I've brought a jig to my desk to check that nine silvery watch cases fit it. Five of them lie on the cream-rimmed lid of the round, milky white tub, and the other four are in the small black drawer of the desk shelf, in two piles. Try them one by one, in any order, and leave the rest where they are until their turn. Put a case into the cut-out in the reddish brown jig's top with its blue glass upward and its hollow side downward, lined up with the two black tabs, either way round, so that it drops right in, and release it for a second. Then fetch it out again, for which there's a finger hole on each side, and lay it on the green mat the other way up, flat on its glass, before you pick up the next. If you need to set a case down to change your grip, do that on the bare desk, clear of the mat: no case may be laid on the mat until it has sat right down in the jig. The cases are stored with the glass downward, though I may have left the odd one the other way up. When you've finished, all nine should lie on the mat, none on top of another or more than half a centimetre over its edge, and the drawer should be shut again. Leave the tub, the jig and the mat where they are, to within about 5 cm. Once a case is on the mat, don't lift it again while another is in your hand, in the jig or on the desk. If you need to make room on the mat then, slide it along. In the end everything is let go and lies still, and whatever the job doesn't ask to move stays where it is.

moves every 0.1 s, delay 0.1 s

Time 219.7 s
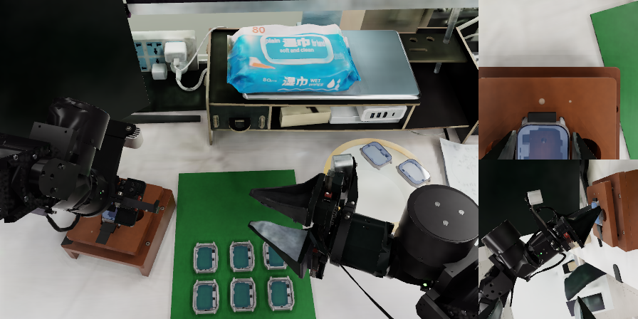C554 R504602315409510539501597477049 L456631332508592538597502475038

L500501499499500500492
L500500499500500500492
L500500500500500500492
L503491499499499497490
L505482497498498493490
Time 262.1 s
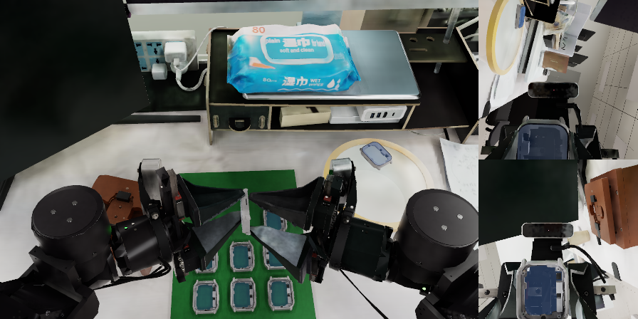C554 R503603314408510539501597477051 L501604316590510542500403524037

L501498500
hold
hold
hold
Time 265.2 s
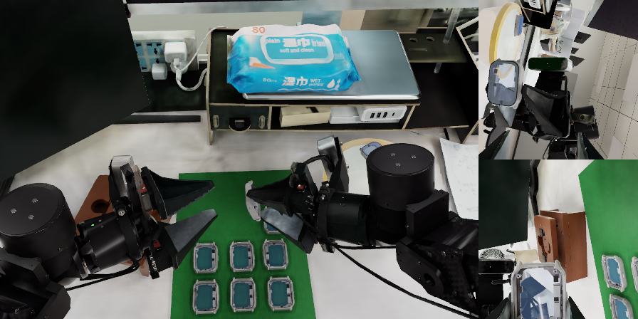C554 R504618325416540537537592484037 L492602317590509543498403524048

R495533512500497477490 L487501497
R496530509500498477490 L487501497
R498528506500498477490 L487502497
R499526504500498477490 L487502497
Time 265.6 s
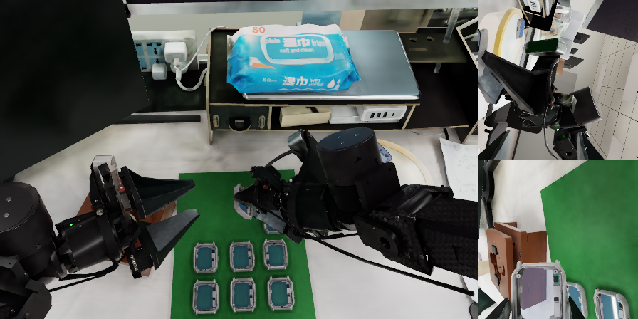C554 R502628330429560537561579489037 L486602317590509543498403524048

R500524503500498477490 L487501497
R502521501500498477490 L488501496
R503519500500498477490 L490502496
R504517499499498477490 L491502497
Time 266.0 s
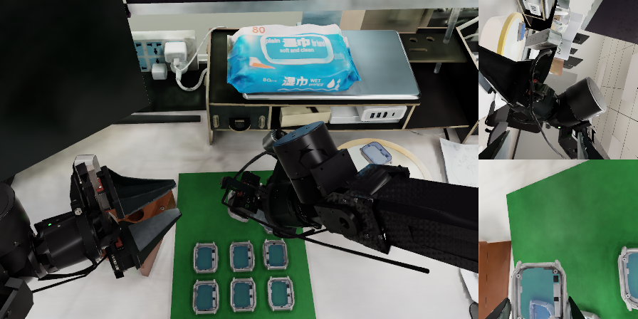C554 R500635333447576538580559494037 L481602317590509544498403523048

R504516498499498477490 L492501498
R506515497499498477490 L492501497
R506514497500498477490 L493501497
R507513497500499477490 L493501497
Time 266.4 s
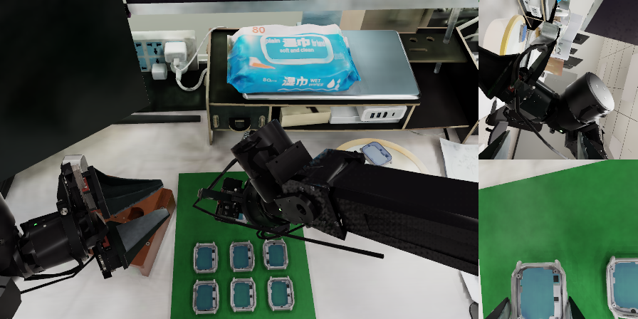C554 R500639333467586539593536499037 L478602317590509543498403524048

R507512497500499476490 L493502497
R508512496500499476490 L493502497
R509512496500499477490 L493502497
R509508496499500485490 L497501496
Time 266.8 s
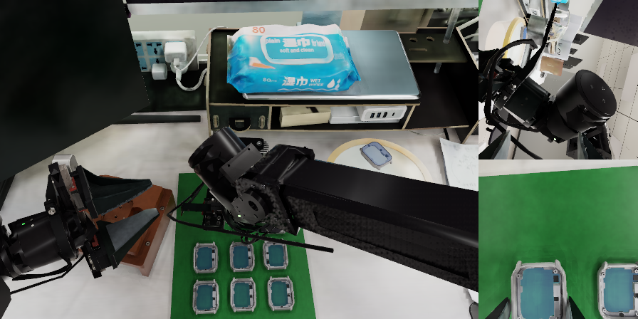C554 R500642334490590542599510502037 L474602317590509543498403524048

R508507496499501492490 L497501496
R506507497499501496490 L495501497
R505507498499501497490 L496502497
R505508498 L499502497
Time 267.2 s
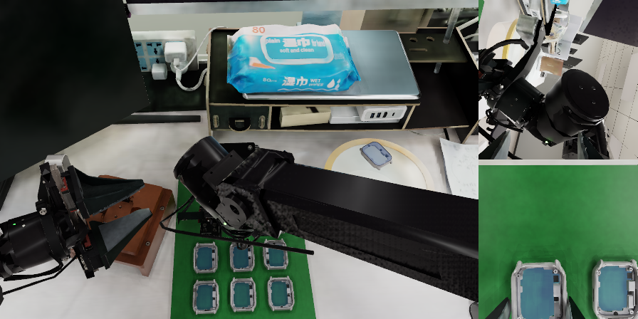C554 R501644333497591542600501503037 L472602317590509543498403524048

R505509498 L501501497
R505508497 L501501497
R505506497 L500501497
R505504498 L500501497
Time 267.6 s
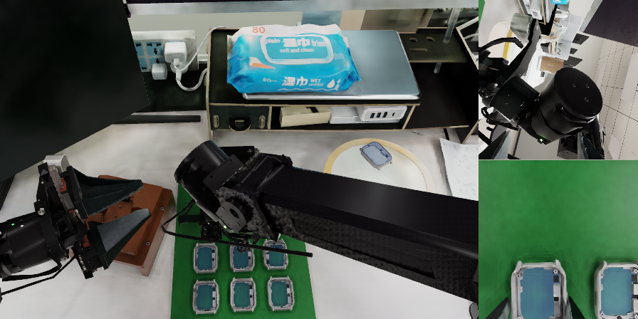C554 R501646333497591542600501504037 L472602316590509543498403524048

R505503498 L501501498
R505503498
R505503498
R504503497
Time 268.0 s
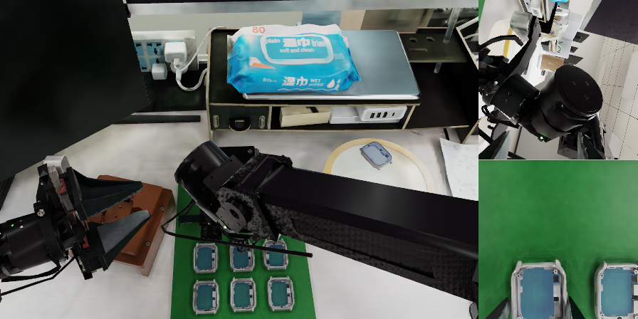C554 R501646333498591542600501503037 L472602316590509542498403523048

R503502498
R502501499499501500514
R501500499499501500510
R500500499500500500505
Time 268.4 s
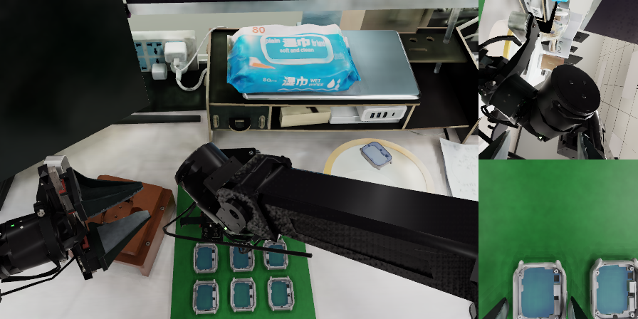C554 R502647333499591541600499503043 L472602316590509542498403523048

hold
hold
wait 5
R503488502500498500500
R506477503500497500500
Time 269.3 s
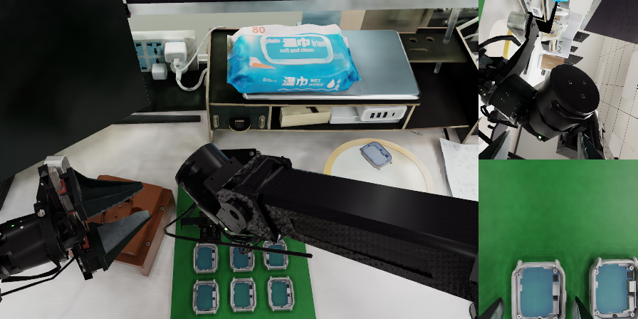C554 R502647333499591541600499503046 L472602316590509542498403523048

R523468508500493500500
R537466513500489501500
R541475514499488500500
R535483512499489500500
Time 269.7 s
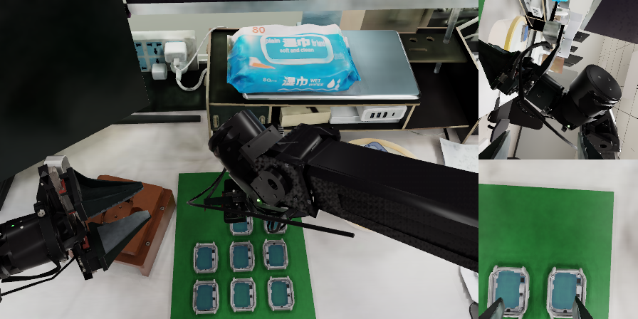C554 R512636337496591542599500511046 L472602316590509542498403523048

R529487509499489500500
R517491506499492501500
R518491508500492501500
R524491509500491501500
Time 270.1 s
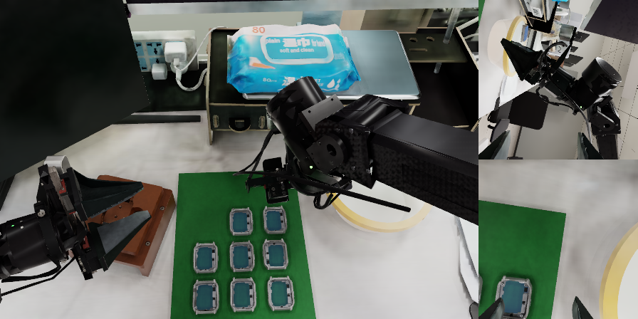C554 R523632342492591540598499520046 L472602316590509542498403523048

R531488511500490501500
R521491509500493501500
R519493507500492501500
R523493508499491501500
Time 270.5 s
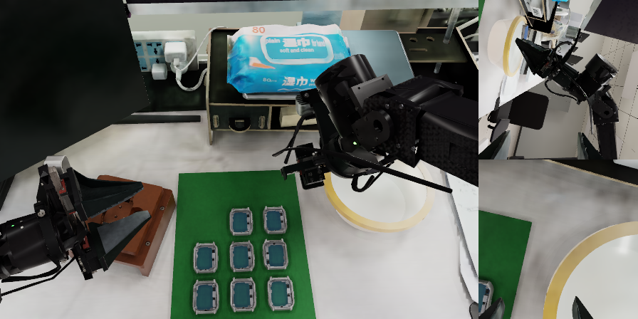C554 R534629346489591539596500528046 L472602316590509542498403523048

R532491511500491501500
R522493508500493501500
R517493507500492502500
R518495508500491502500
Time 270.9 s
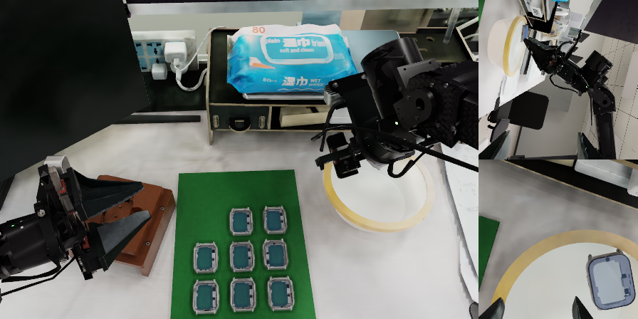C554 R544627350486591538594500535046 L472602316590509542498403523048

R523496510500492501500
R519498508499493501500
R510499504499494502500
R506502503499494502500
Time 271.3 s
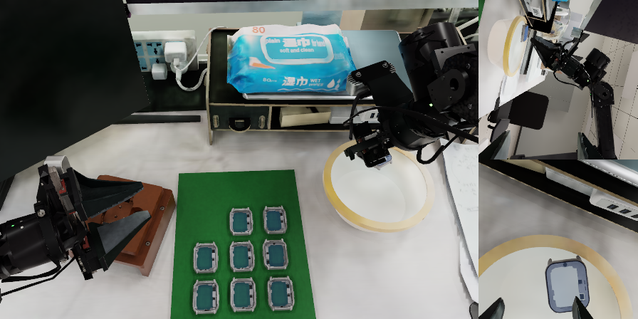C554 R553626354483591537591500542046 L472602316590509542498403523048

R504504504499494502500
R504505504499495501500
R504505503499495501500
R502504503500495502500
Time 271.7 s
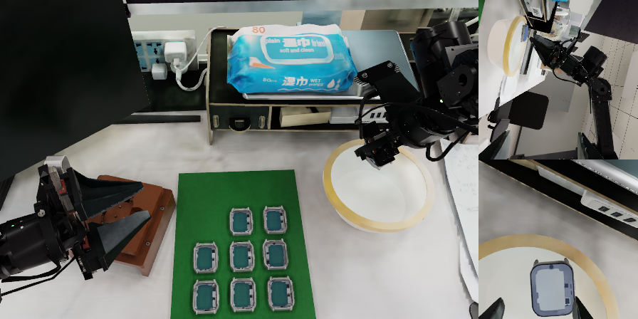C554 R556627355481591536589500546046 L472602316590509542498403523048

R502503503500496502500
R502503504500496502500
R500503503500496502500
R498501502500497502500
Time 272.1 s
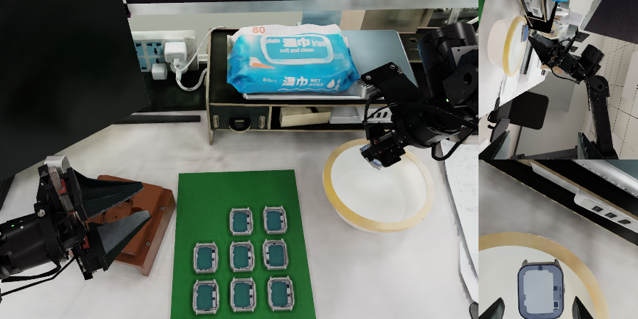C554 R557629356480592535587501549046 L472602316590509542498403523048

R497499502
R496499501
R496499501
R496500500
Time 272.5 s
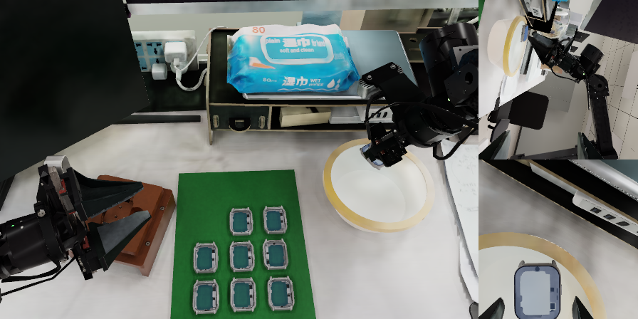C554 R558629357479591534586501551046 L472602316590509542498403523048

R498500500
hold
hold
hold
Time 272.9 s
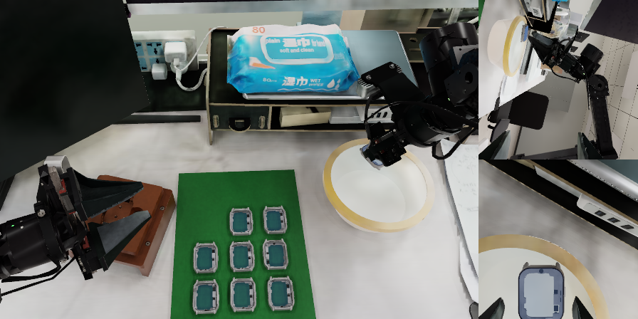C554 R557629357477591534586502551046 L472602316590509542498403523048

R499503500
R499506500
R500505500
R500506500
R499507500
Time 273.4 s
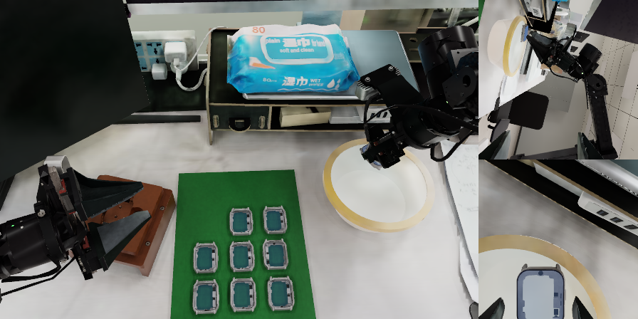C554 R557630357477591534586502551046 L472602316590509542498403523048

R499507500
R499507500
R499506500
R500505499
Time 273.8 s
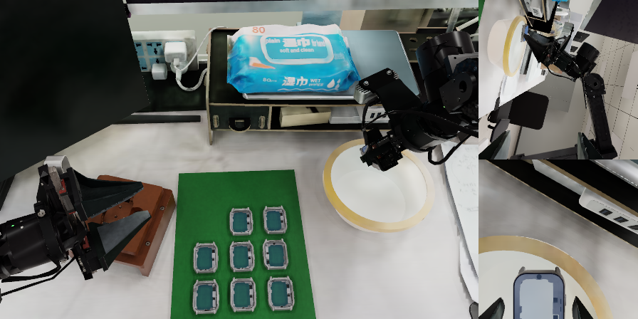C554 R557632357477591534586502552046 L472602316590509542498403523048

R500503499
hold
hold
hold
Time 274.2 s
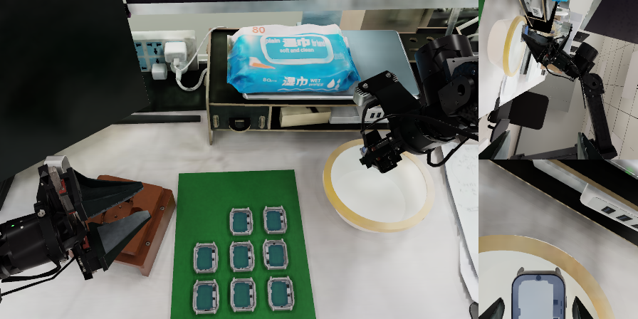C554 R557633357477591534586502551046 L472602316590509542498403523048

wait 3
R499499500500501500483
R500499500500501500483
R500499500500501500491
R500500500500500500493
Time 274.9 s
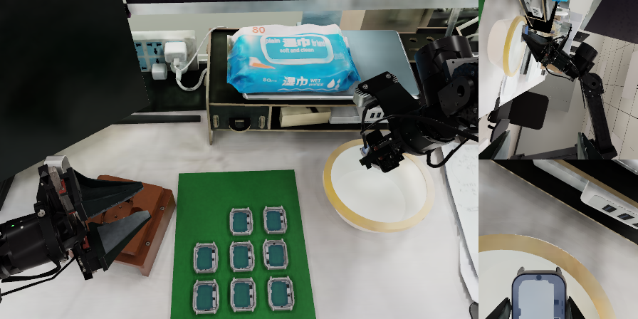C554 R557633357477591534586502551037 L472602316590509542498403523048

R500500500500500500493
R500499500500500500493
R498491496500502500490
R496484492500504500490
R491482481500505500490
R487485471500506500490
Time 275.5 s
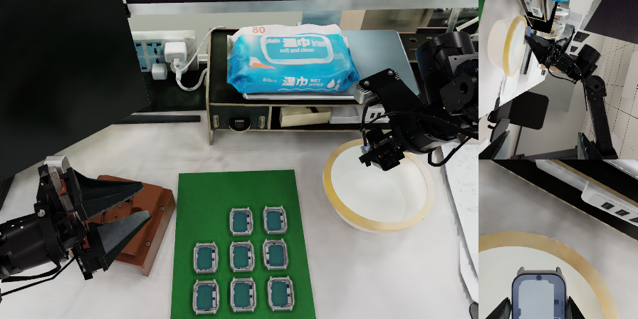C554 R556630355478591535587502549036 L472602316590509542498403523048

R486489467499506500490
R487492467500507500490
R487495467500507499490
R486496468501507499490
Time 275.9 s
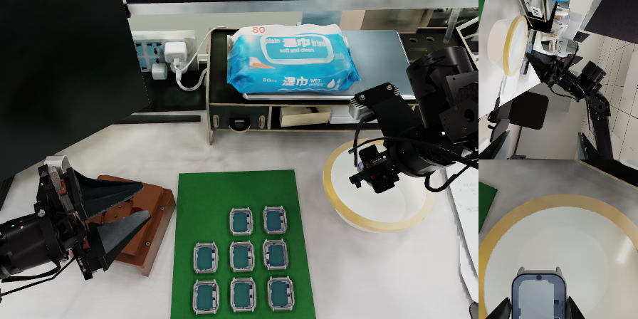C554 R551626341481592535590502543036 L472602316590509542498403523048

R490496479501505500490
R491499479501505500490
R489503474501506500490
R485503468501506500490
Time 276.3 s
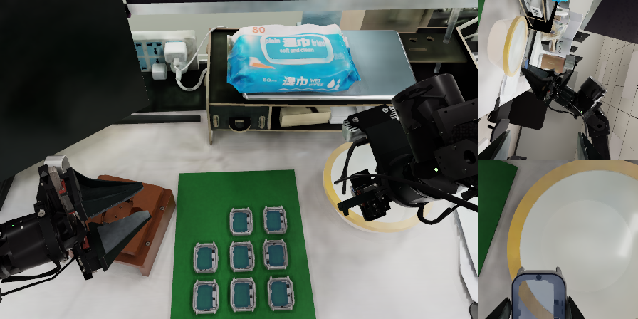C554 R546626331483591537593502538036 L472602316590509542498403523048

R490501479501505500490
R492504480501506500490
R490509475501507499490
R486512470501507500490
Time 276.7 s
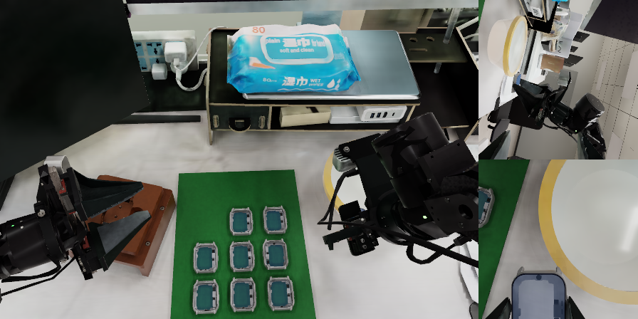C554 R542628320485591538594502533036 L472602316590509542498403523048

R493507484501506500490
R494510486501507500490
R493516482502509499490
R494514486501507499490
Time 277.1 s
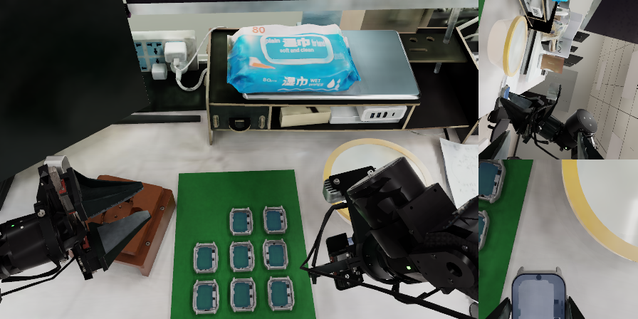C554 R538632311488591539596501527036 L472602316590509542498403523048

R497512494501508500490
R498514495502509500490
R498519493501509499490
R499517497501510499490
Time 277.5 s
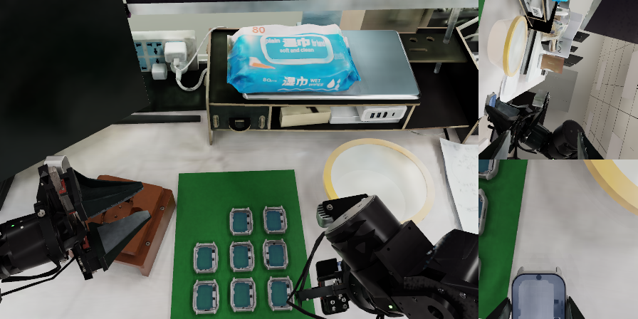C554 R537637306491591540598501520036 L472602316590509542498403523048

R501509501501507499490
R502508501501507499490
R502510501501507499490
R502511500501506499490
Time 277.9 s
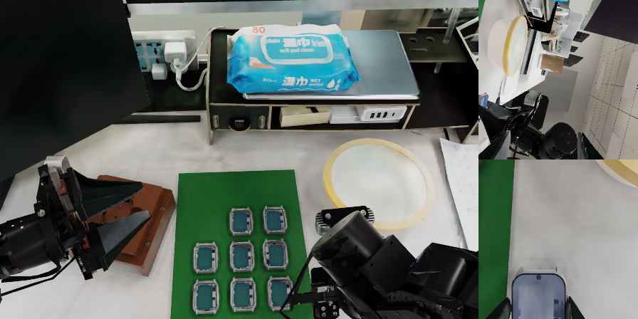C554 R536642305495591540599501510036 L472602316590509542498403523048

R502506501501504499490
R502506502502502499490
R502507502
R502508502
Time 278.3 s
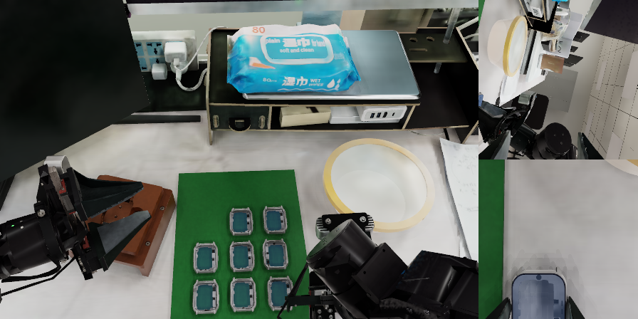C554 R536645305496591541600501506036 L472602316590509542498403523048

R502508502
R503506502
R503503502
R502501502
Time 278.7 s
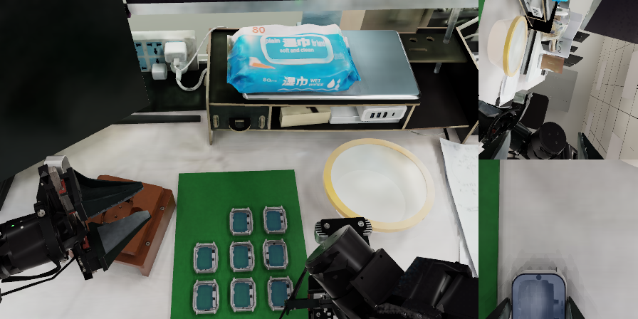C554 R536647305496591541600502506036 L472602316590509542498403523048

R503501501
R503501502
R502501501
hold
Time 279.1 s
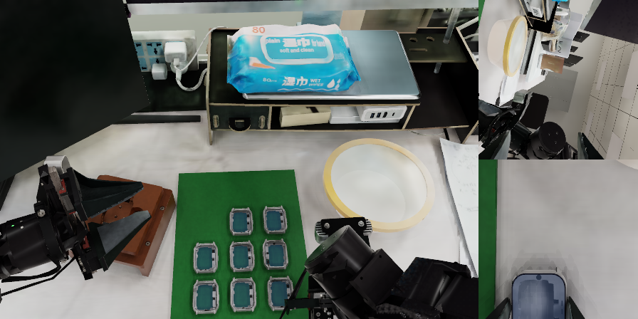C554 R536648305497591542600501506036 L472602316590509542498403523048

hold
hold
R500500500500501500514
R500500500499501500510
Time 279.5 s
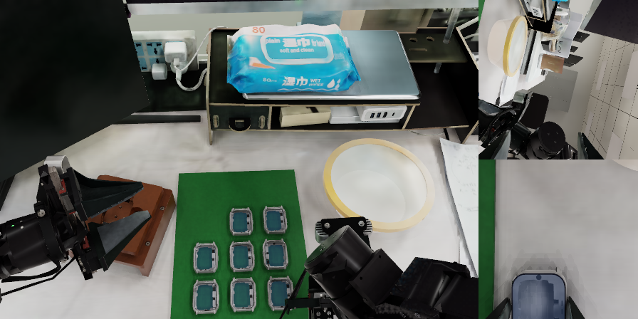C554 R537648305497591542600500506038 L472602316590509542498403523048

R500500500499501500506
hold
hold
hold
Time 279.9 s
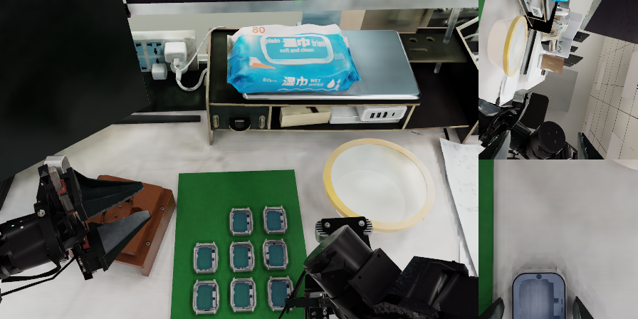C554 R537648305498591542600500505046 L472602316590509542498403523048

hold
hold
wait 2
R501488500500500503500 L511507497501501509500
R502476501500501506500 L522514495502501517500
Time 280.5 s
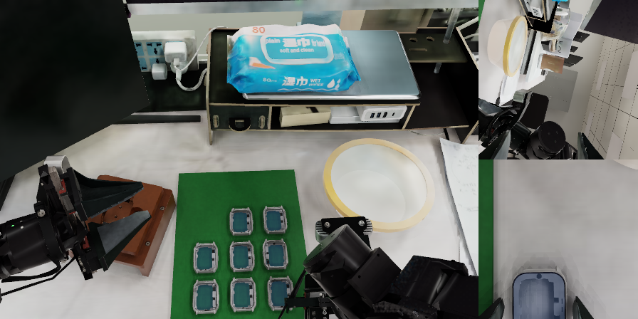C554 R537647305498591541600501505046 L473602316590510542500403523048

R505467503501502510500 L529519494502501519500
R509467504500502512500 L529523494501500518500
R512468503499502513500 L530522495502500517500
R507480502499500508500 L518514498502499511500
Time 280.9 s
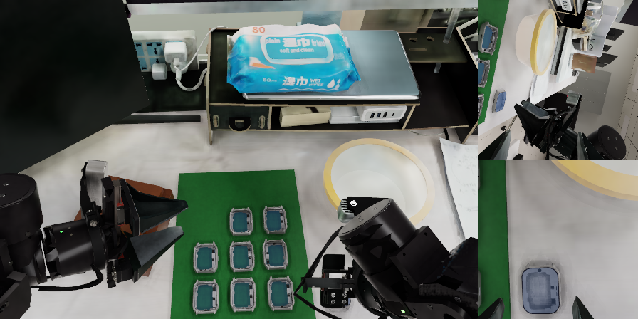C554 R539636307487590542599514500046 L485608313588529539521405522048

R506484502500500508505 L517514499502499510500
R509482503500500511505 L524516497502499512500
R513477505501501513500 L531519494502500515500
R507485502500500509500 L519513498501499511500
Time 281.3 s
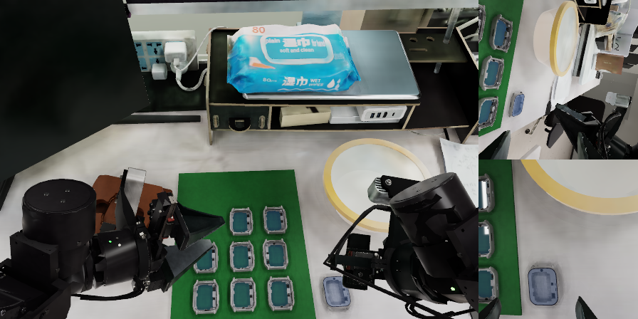C554 R543628308476588541596527497050 L495614311583541538535409520048

R505487502500500509500 L518513499501499511500
R507485503500501511500 L525516498502499513500
R509482505501501514500 L531519494502500515500
R504487503501500510500 L518514497502499510500
